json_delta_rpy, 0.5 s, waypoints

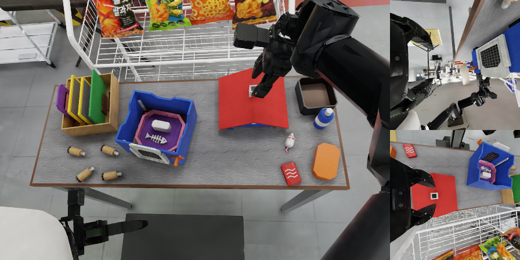R 557 -280 116, 2 33 -94, 100 -9 -1, 56. L 182 23 77, 18 -98 -13, -8 -15 99, 93. Camera 135 -192 839, 37 11 -92, 0 -99 -12

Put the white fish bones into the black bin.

{"right": {"position": {"x": -42.2, "y": 103.2, "z": 38.4}, "rotation": {"roll": -2.1, "pitch": 1.8, "yaw": -28.9}, "grip": 0.89}}
